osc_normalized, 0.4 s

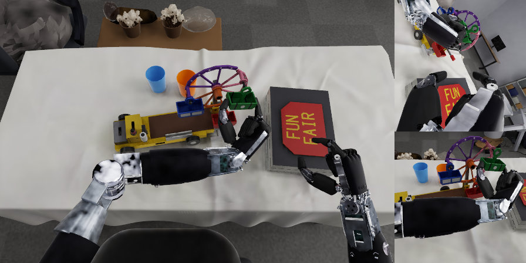R 322 -283 201, 77 60 -22, 51 -38 77, 46, tips 28 7 146, 17 74 142, 2 26 75, -14 30 76, -32 34 79. L 450 -137 205, 92 7 39, 17 -96 -23, 69, tips -16 2 143, -7 93 137, 6 33 70, 22 35 69, 39 39 69. Camera 112 -23 772, 42 0 -91, -1 -100 0

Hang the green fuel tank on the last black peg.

[0.000, 0.000, 0.000, 0.000, 0.000, 0.000, -0.01, 0.000, 0.000, 0.000, 0.000, 0.000, 0.000, 0.000, 0.000, 0.000, 0.000, 0.000, 0.000, 0.000, 0.000, 0.000, 0.017, 0.020, -0.016, -0.031, 0.115, 0.028, 0.56, 0.000, 0.000, 0.000, 0.000, 0.000, 0.000, 0.000, 0.000, 0.000, 0.000, 0.000, 0.000, 0.000, 0.000, 0.000]
